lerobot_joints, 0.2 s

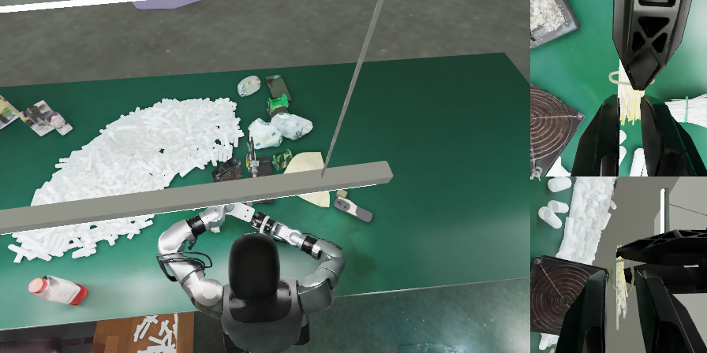R joints -52 -34 59 6 -58 -2 -14, 314 68 109, 47 88 -2, -20 13 97, 16. L joints -96 58 -76 -11 -3 37 -72, 324 93 117, 23 -11 -97, -87 42 -26, 12. Camera -86 -12 1072, 50 -2 -87, -5 -100 -1
{"right_j1.pos": -52.2, "right_j2.pos": -33.6, "right_j3.pos": 59.1, "right_j4.pos": 5.9, "right_j5.pos": -58.1, "right_j6.pos": -2.5, "right_j7.pos": -13.8, "right_grip.pos": 19, "left_j1.pos": -96.2, "left_j2.pos": 58.2, "left_j3.pos": -75.6, "left_j4.pos": -10.9, "left_j5.pos": -3.2, "left_j6.pos": 36.7, "left_j7.pos": -72.0, "left_grip.pos": 15}

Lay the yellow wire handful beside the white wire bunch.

{"right_j1.pos": -52.2, "right_j2.pos": -33.6, "right_j3.pos": 59.1, "right_j4.pos": 5.9, "right_j5.pos": -58.3, "right_j6.pos": -2.3, "right_j7.pos": -13.8, "right_grip.pos": 53, "left_j1.pos": -96.2, "left_j2.pos": 58.2, "left_j3.pos": -75.6, "left_j4.pos": -10.9, "left_j5.pos": -3.2, "left_j6.pos": 36.7, "left_j7.pos": -72.0, "left_grip.pos": 9}
